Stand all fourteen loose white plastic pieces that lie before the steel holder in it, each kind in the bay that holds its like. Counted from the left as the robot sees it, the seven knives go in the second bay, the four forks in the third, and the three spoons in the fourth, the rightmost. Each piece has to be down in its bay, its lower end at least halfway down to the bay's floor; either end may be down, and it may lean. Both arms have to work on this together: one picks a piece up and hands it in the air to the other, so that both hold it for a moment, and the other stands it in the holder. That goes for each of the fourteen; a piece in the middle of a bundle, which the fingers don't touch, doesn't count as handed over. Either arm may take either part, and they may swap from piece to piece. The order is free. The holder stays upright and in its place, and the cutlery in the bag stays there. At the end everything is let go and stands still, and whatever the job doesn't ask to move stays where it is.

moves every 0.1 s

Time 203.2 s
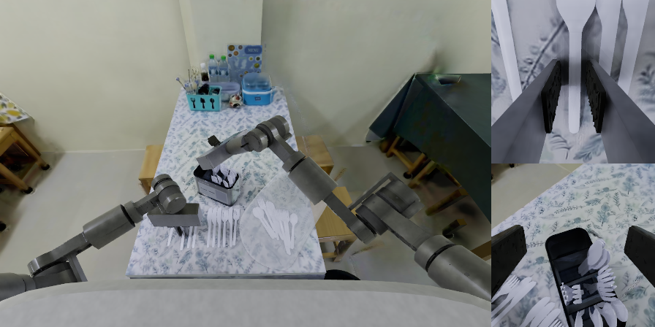C550 R464660396449570550571500571079e565622309 L439720347500600499600501502019e387646291 E500549

L500500500500499500480
L500499500500500500492
L500499500500500500492
L499500500500500500492
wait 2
R500498496498502503460 L501486500
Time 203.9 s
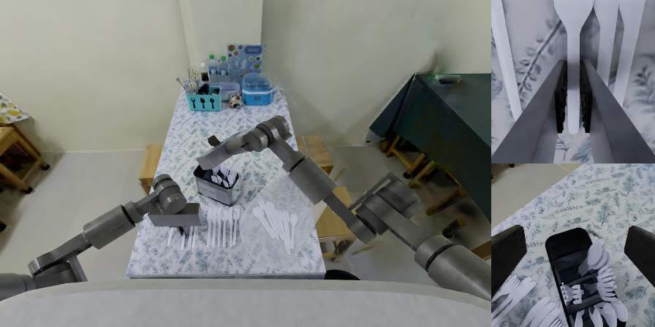C550 R464660395449570550571501571069e565623308 L440720347500600499600500502009e386646291 E500549

R501498493495504505460 L501473501501501500492
R503498486489507510468 L505460508506510493492
R506496482485510514484 L510449515510519487492
R507496480483511515495 L511453518513523484492
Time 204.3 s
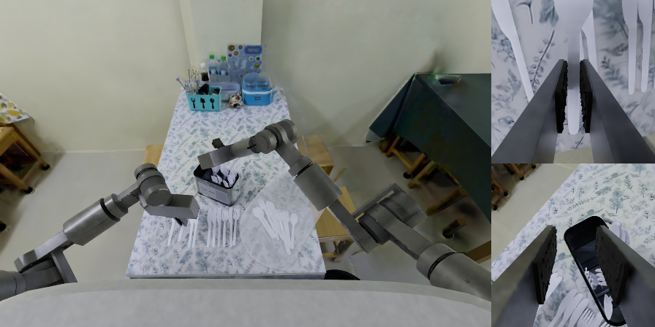C550 R465659389443569544577525559029e568628304 L443702351514599508597488481009e378643292 E500549

R507496478482512517500 L513460520515526482492
R507496478482512517500 L512463519515526482492
R507496477482512517500 L513462519516526482492e466489494
R506496478483511516500 L513462519515526482492
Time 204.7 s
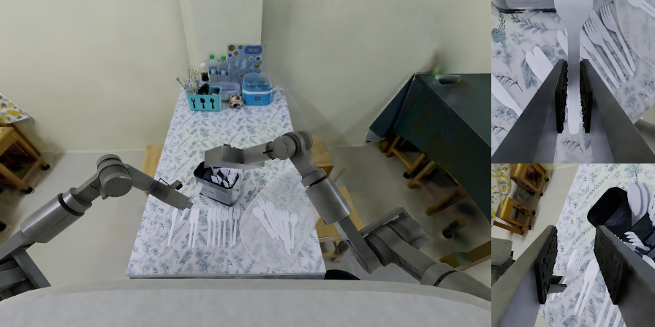C550 R468657379433564537574559533029e570637297 L450686359547586517574472438009e363639290 E500549

R506497480484510515500 L513461519514525482492
R505498486488507511500 L509470515510518486492
R503499490493504506500 L506479511506512491492
R494506500497503503500 L503489506503505496492
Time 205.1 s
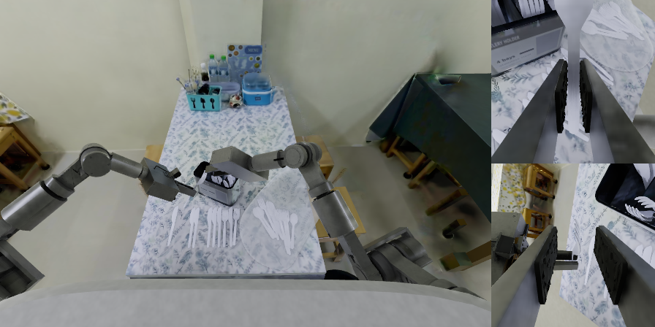C550 R469657374427560534567573516028e571642290 L454675365566574514550470419009e356633292 E500549

R484513507e498495506 L501497501
R481515508e497491510
R482513510
R490507505500500500471
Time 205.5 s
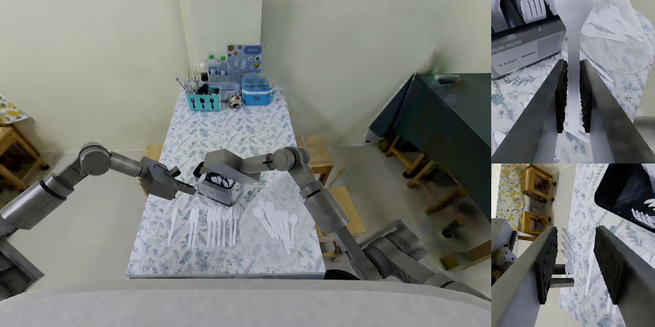C550 R464663377428560535567573514028e569640292 L454674365566574514550471419009e356633293 E500549

R497500500500500500471
R499499500500500500492
R500500501500500500495
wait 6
R500499500500500500507 L500499500500500500516
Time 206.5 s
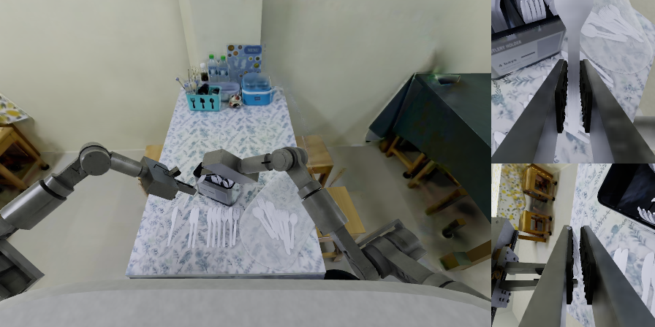C550 R462663377427559535567573514005e569639293 L454674365566574514550471419014e356633293 E500549

L500499500500500500516
R501491503504498497500 L493492498500501500505
R502482506508496494500 L486485497
R503467511515493489500e507481525 L484484496
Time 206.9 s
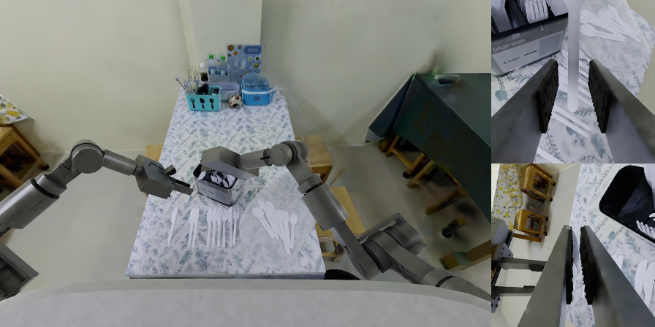C550 R462660378429560536569569520006e569638295 L451672364566574514550470419024e353632292 E500549

R503456514521491485500e507474531 L485483497
R503454514523490484500 L491490498
R504458512523490484500 L498497500
R506468512522491484500
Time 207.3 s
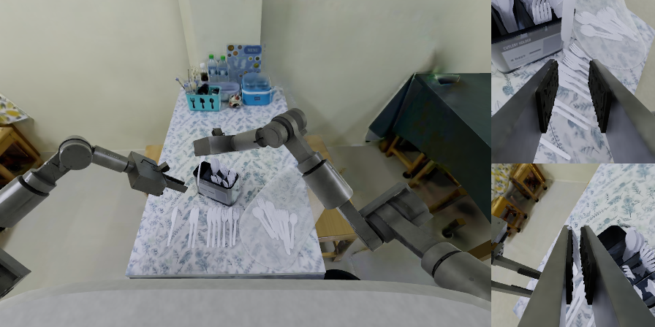C550 R464640384438562548577535554006e571627307 L447667364566573514550471418024e350630292 E500549

R508478513522491484500
R511490514521491486500e505498503
R514499515519492487500e507505498
R511504511513495490500
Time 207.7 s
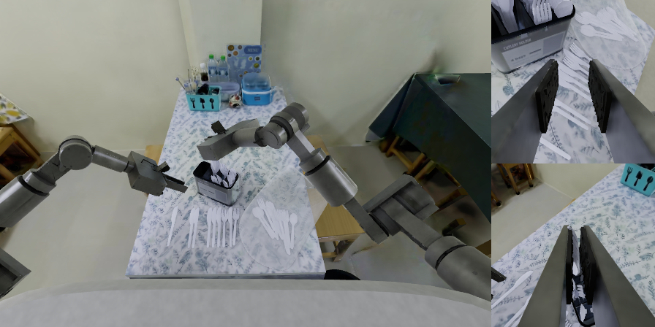C550 R469637390445559559573500569005e574625310 L447667364566573514550471418024e350630292 E500549

R508503508509496494500
R504510504504498497500
R502517502e495513487
R502528502e495519481
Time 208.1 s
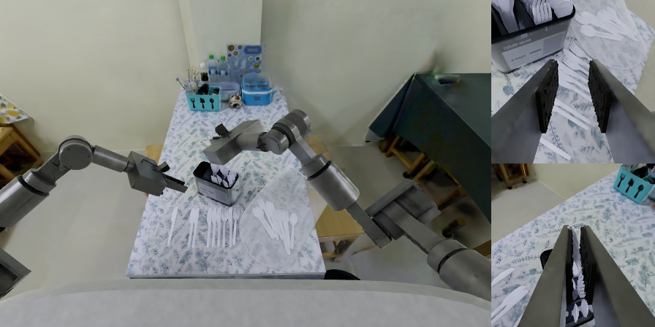C550 R471640393446558561571491570005e576627308 L447667364566573514550471418024e350630292 E500549

R502541501
R503550502
R503557503
R504557502
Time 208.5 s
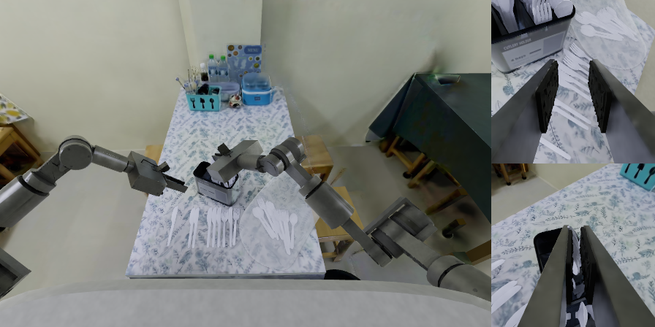C550 R471664393445557561571492570005e577636300 L447667364566573514550471418024e350630292 E500549

R503552502
R502535501 L505505498498496502495e501500501
R502520500 L510511496496492505495e508503503
R500508500500500500514 L519522492493485510493
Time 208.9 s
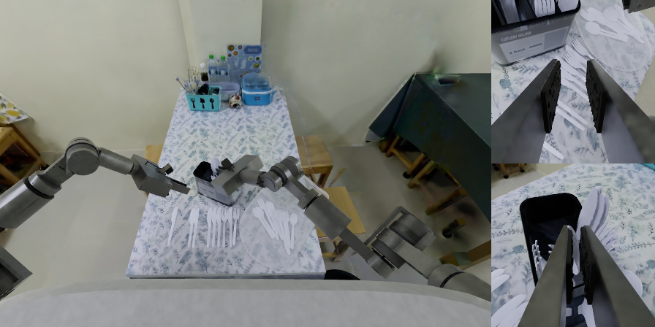C550 R473679393446558561571493570010e578640296 L449671363560578517561470426018e354631293 E500549

R500502500500500500506 L528530488489480514494
R500490500 L533531486488479516500
R500480501 L532531488488478516500
R504466504494493498540 L532530488488478516500
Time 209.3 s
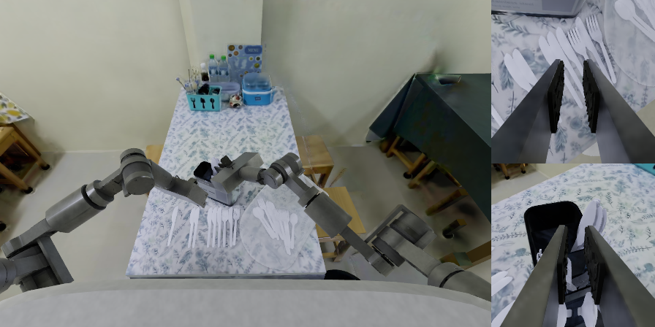C550 R473674393445560558568493573022e578637299 L462686357533593516588476458014e379638299 E500549

R508457506488487495540 L532531487487477516500
R507464509490490496540 L534530487487478515500e583505502
R505478507492493497528e490475518 L533531486487478515500e583499499
R503492502495496498511e490491504 L530535488490483512500
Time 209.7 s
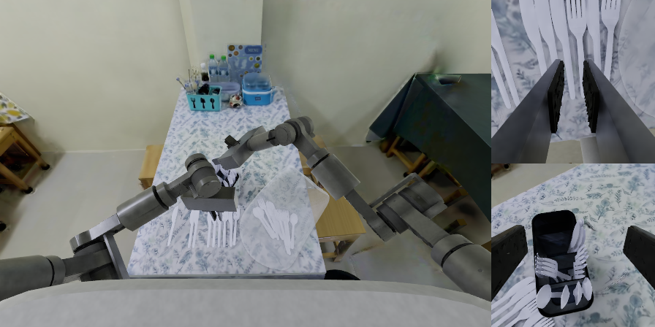C550 R477662397442570542558500581078e578625311 L475701351506600504600494494014e410639301 E500549

R499496500 L525541491493489509500
R499497500 L514535495497494504500
L507525499
L500518499
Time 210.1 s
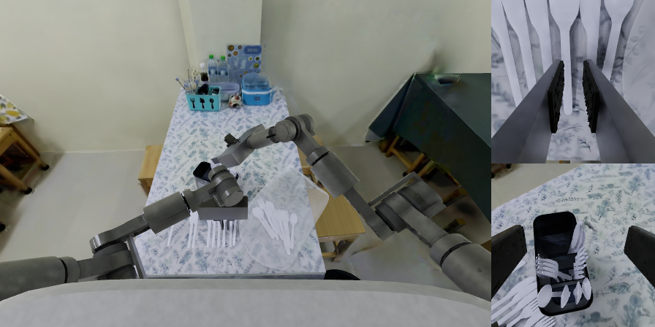C550 R476661397442570541558500582079e577624311 L480714349500600500600500502014e421638300 E500549

Re495504495 L496513499
Re494504494 L496508500
L497505500
L499502500
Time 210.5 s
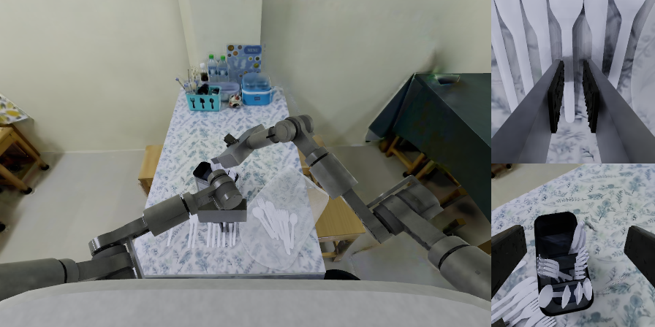C550 R476661397442570541558500582079e576625310 L479717349500600500600500502014e420638299 E500549

hold
hold
hold
hold
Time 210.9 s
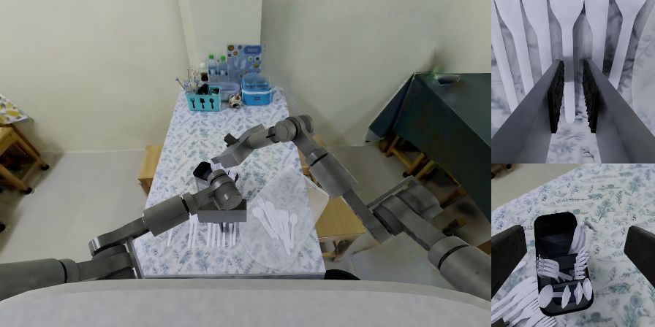C550 R476661397442570541558500582079e576625310 L479717349500600500600500502014e420638299 E500549

hold
hold
L499501500499499500500
L497502500
L498504500
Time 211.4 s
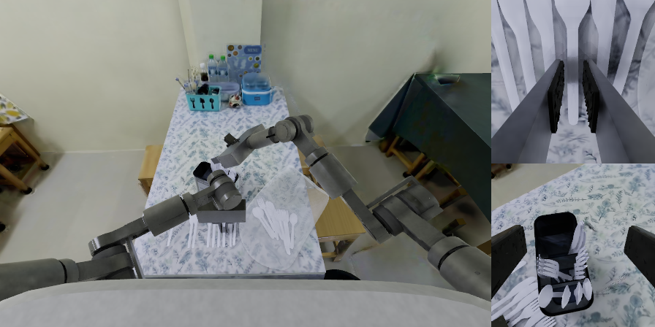C550 R476661397442570541558500582079e576625310 L478718349500600499600500502014e420639299 E500549

L500508500
L500506500
L500503500
L501501501500500500485
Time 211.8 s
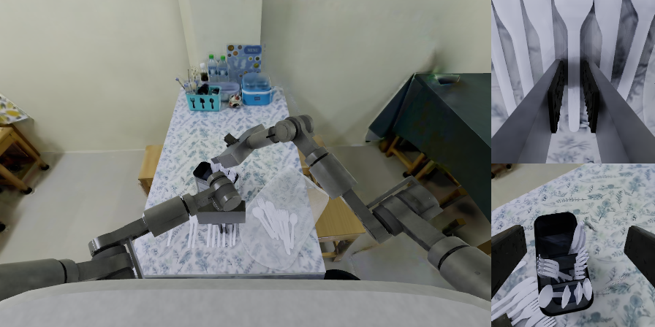C550 R476661397442570541558500582079e576625310 L478720350500600499600500503012e420639299 E500549

L501500500500500500485
L500500499500500500492
L500499500500500500492
L500500500500500500492
hold
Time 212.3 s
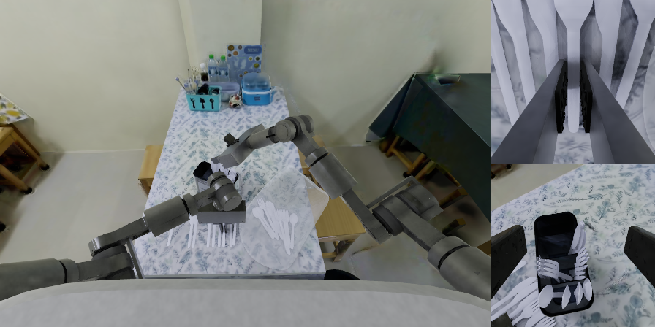C550 R476661397442570541558500582079e576625310 L478720350500600500600501503009e420639299 E500549

R499499497497503503460 L499489497507500500492
R499498493495505505460 L498478495514500500492
R497497486489509509469 L489463496519508496492
R496496480483514513484 L483449498522516492492e451529464
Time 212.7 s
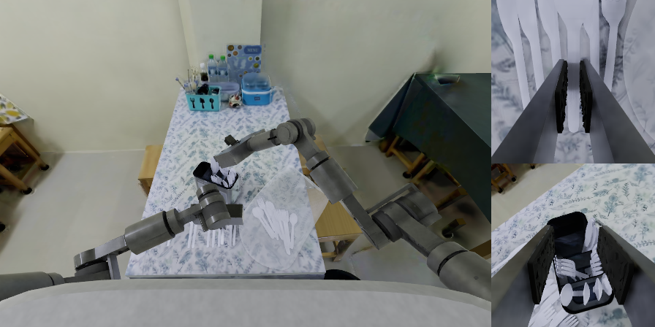C550 R475660392438569539566518573031e575629307 L476707349507597523600495493009e406646292 E500549

R495496478482515514494 L474452504516523488492e443520470
R495496477481516515500 L471456509509527485492
R495495476480516515500 L467457516508528485492
R495495477481516515500 L469459517508529485492e423477506
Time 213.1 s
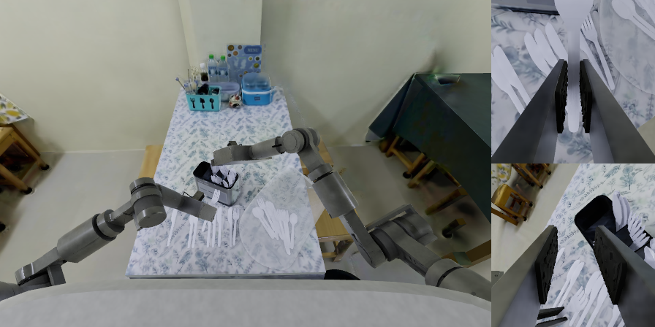C550 R473658383432565535573552545028e573636299 L465688353539588527584478450009e377646287 E500549

R495496478482515514500 L469462524508529485492e429468509
R495497478482514514500 L470465529508529485492
R496497484487511510500 L475474526506521489492
R498499489492506506500 L483483520504513492492
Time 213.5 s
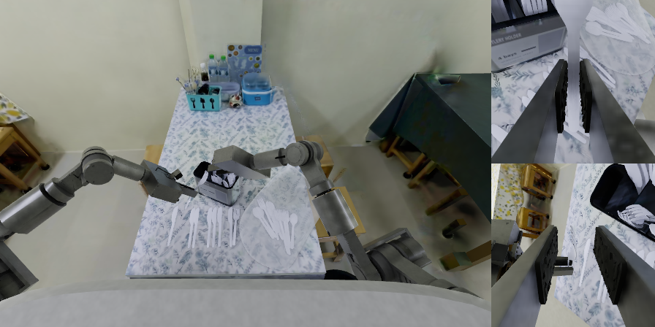C550 R471657374428560534568571517028e570641290 L454675364564575516553472420009e354633292 E500549

R491505499497503503500e501500500 L493492510502506496492
R483513507e499495506 L498498502
R482515509 L500499500
R481514508
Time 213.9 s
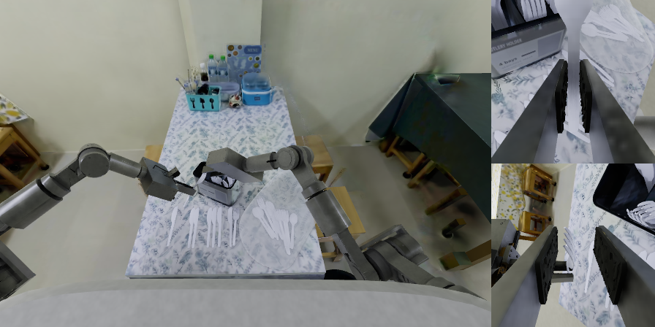C550 R465662377428560535567573514028e569641291 L453675365566574514550471419009e353631293 E500549

R488507504500500500472
R497500500500500500472
R500499500500500500492
hold
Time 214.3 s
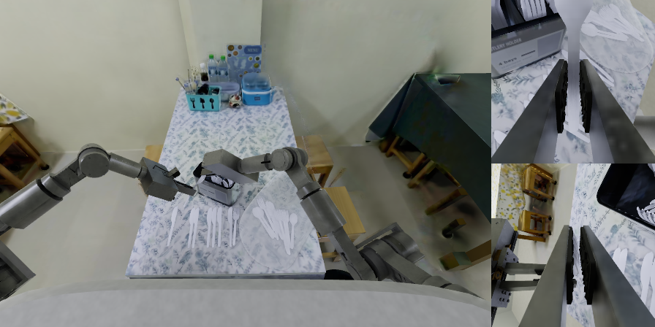C550 R462664377427560534567573515005e567639291 L453675365566574514550471419009e353631293 E500549

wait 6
R500499500500500500507 L499499500500500500516
L499499500500500500516
R501491504504498498500 L493491498500500500505
R502482507508496495500e508490517 L485483497
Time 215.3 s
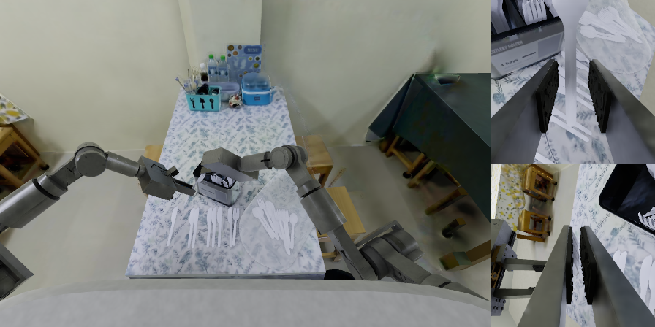C550 R462661378428560535568571519006e567638293 L452672364567573515550471418024e351630293 E500549

R503468512515493489500e509482526 L476497493495491507500
R505457516520491485500 L470513487489482513500
R504455515522491485500 L473525487488479516500
R504458514523490484500 L477534487487477518500
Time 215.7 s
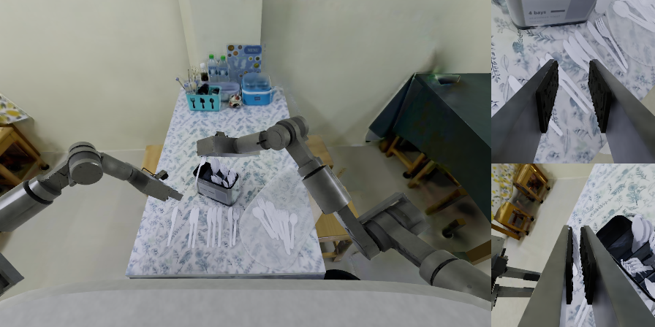C550 R464646383435562543576549543005e569630303 L440676361549585518573471438024e349629292 E500549

R506469514523490484500 L479536487487477518500
R508477515522491485500 L480535487486476518500
R512489517520492486500 L480535487486476518500
R514499517518492487500e509502501 L481535487487477517500
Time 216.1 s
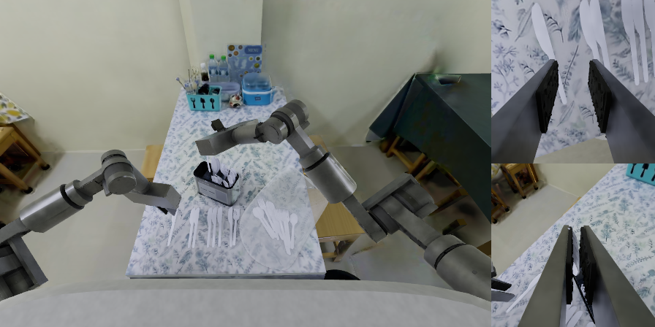C550 R467636389442560555575513565005e573624310 L431693354518598510596485475024e361633296 E500549

R512502513513494491500e505506496 L483540488489481514500
R508504508508496495500 L484544491491485511500
R504510504504498497500 L489536496495492506500
R502517502 L494528498e508512489
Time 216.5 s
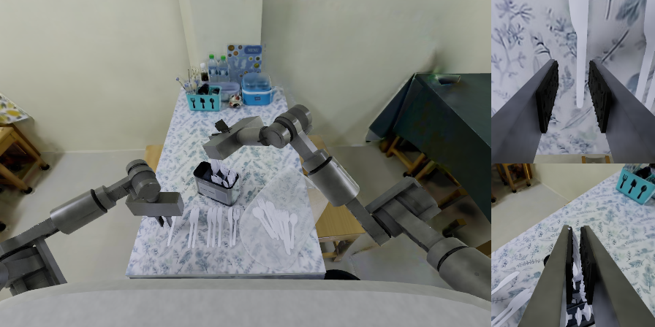C550 R470639394444557560571495571005e575627308 L424711351500600499600500499024e371638297 E500549

R501530501e498517484 L498518499e507510490
R501540501e498521479 L502511498
R502551501 L502506500
R503558501 L502504500
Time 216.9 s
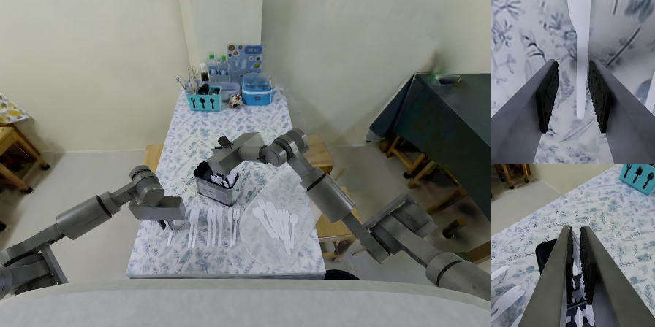C550 R471654395444557560571495571005e575634302 L424715351500600499600500499024e373640294 E500549

R502556501 L502504499
R502553501 L502503499
R502536501 L502502500
R501520500 L502501500
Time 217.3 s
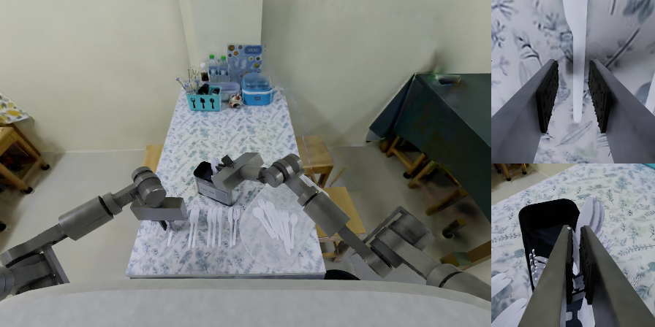C550 R473678395445558559571495570005e576639296 L425717351500600499600500499024e374641294 E500549

R500508500500500500514
R500501500500500500506 Le504503497
R500490500 Le504503497
R500481500
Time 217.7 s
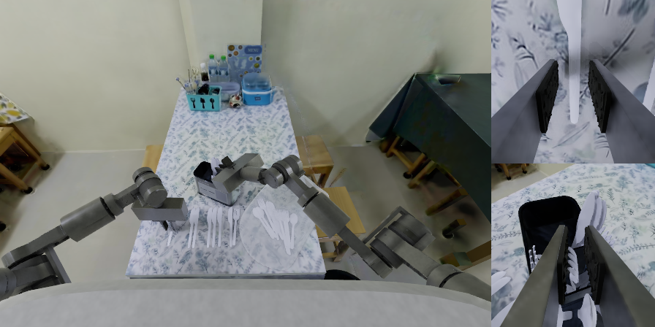C550 R473679395445559559570495571012e576639296 L426717351500600500600500498024e375641294 E500549

R492467506495500497540
R485457511489500495540
R485463512491500496540
R487477508493500497528
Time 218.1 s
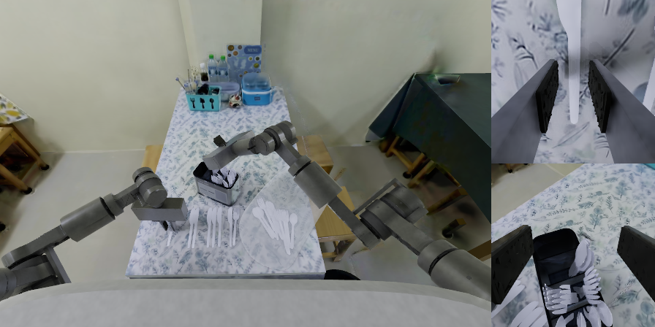C550 R468662399448568552570499571072e568625307 L426717351500600500600500499024e375641293 E500549

R493490504496500498512
R497495501
hold
hold
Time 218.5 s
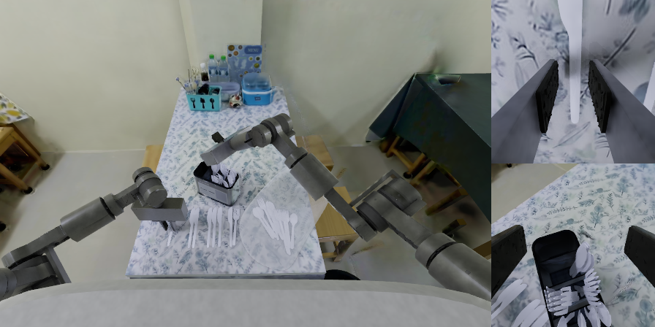C550 R467661400449570551571500571079e565621310 L426717351500600500600500498024e375642293 E500549

hold
L501503500
L501505500
L501506500
L501506500
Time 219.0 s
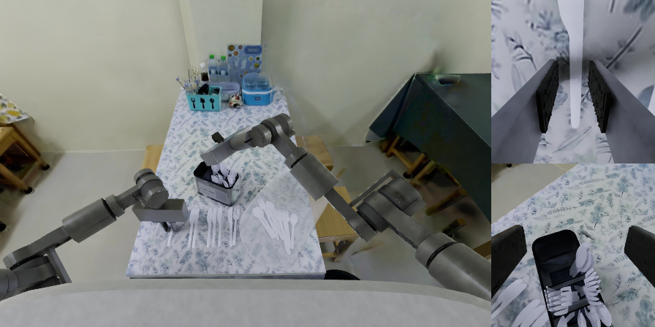C550 R467661400449570551571500571079e565621310 L426719351500600499600500499024e375642293 E500549

L500504500
L500503500
hold
hold
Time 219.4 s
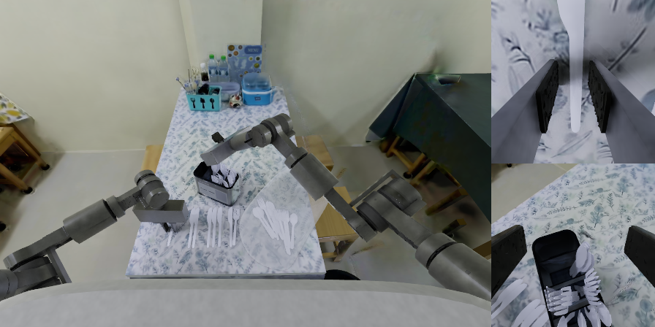C550 R467661400449570551571500571079e565621310 L426721351500600499600500499024e375642293 E500549

L500499500500500500476
L500499500500500500476
L500500500500500500493
L500500500500500500493
L500499500500500500493
hold
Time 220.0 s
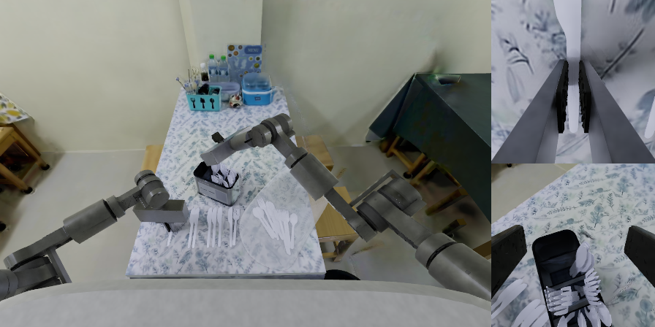C550 R467661400449570551571500571079e566622309 L426721351500600499600500499008e375643292 E500549

R501498497498502502460 L500490501507500500493
R502498493495504505460 L500480502513500500493
R504496486490507510468 L507465504518507495493
R505495480485510514484 L515451509522515491493
